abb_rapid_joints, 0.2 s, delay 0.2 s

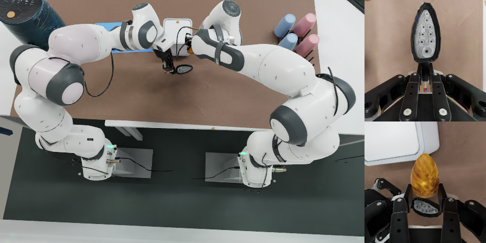R joints -7 -4 39 -130 25 141 25, 462 -55 155, 11 34 -93, -13 -93 -35, 40. L joints -5 11 -33 -124 -29 124 72, 386 36 74, -35 -36 -87, -93 3 36, 15. Camera -142 -28 1145, 24 1 -97, 4 -100 0
T_ROB_R: MoveAbsJ [-6.8,-3.8,39.5,-129.9,24.9,141.4,25.3], vmax, fine, tool0;
T_ROB_R: g_MoveTo 39.7;
T_ROB_L: MoveAbsJ [-4.9,10.7,-32.7,-123.7,-29.2,123.8,72.4], vmax, fine, tool0;
T_ROB_L: g_MoveTo 15.1;

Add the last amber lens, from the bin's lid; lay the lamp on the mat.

T_ROB_R: MoveAbsJ [-8.9,-13.0,38.0,-137.0,42.9,132.6,65.7], vmax, fine, tool0;
T_ROB_R: g_MoveTo 0.1;
T_ROB_L: MoveAbsJ [-5.2,10.9,-32.2,-123.7,-29.2,123.8,72.4], vmax, fine, tool0;
T_ROB_L: g_MoveTo 0.0;
